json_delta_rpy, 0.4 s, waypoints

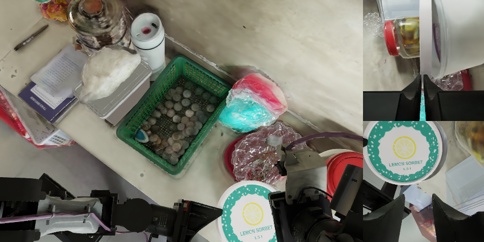R 256 -178 239, 22 19 -96, 71 -71 2, 37. L 207 -70 124, 38 -90 -19, -8 17 -98, 2. Camera 169 -12 795, 24 18 -95, 57 -82 -1

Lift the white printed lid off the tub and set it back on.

{"right": {"rotation": {"roll": -0.1, "pitch": 0.0, "yaw": -0.1}}, "left": {"position": {"x": 6.1, "y": -3.7, "z": -0.5}, "rotation": {"roll": -1.9, "pitch": -1.0, "yaw": 1.5}, "grip": 0.21}}
